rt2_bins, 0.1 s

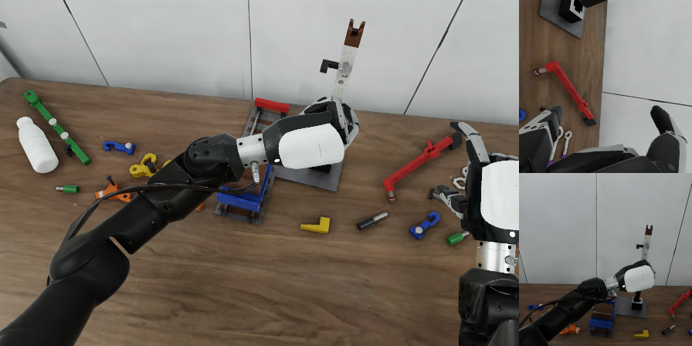R 529 -304 189, 75 27 -60, 61 6 79, 94, tips -15 93 180, -13 214 171, -12 129 110, -34 125 105, -51 127 109. L 598 -119 215, 94 -23 -24, -23 -97 1, 19, tips 51 136 169, 47 177 162, 41 132 105, 62 128 97, 78 128 96. Camera 170 -50 759, 46 6 -88, 12 -99 -1

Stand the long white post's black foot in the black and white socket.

0 128 128 128 128 128 128 9 128 128 128 128 128 128 128 128 128 128 128 128 128 128 128 128 128 125 128 128 128 255 128 128 128 128 128 128 128 128 128 128 128 128 128 128 128
